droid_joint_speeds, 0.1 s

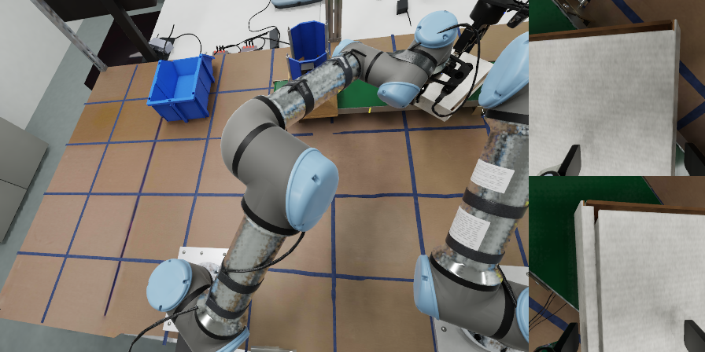R joints 75 -42 50 -79 -81 -243, 732 -391 125, -27 25 -93, -68 63 37, 87. L joints -129 -141 -57 -50 91 95, 622 -287 126, 27 -26 -93, -68 63 -38, 88. Camera -2 2 859, 40 24 -89, 9 -97 -22

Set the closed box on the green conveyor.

[-0.01, 0.00, -0.04, 0.04, 0.00, -0.01, 0.00, 0.00, 0.03, -0.01, -0.02, 0.00, 0.00, 0.00]
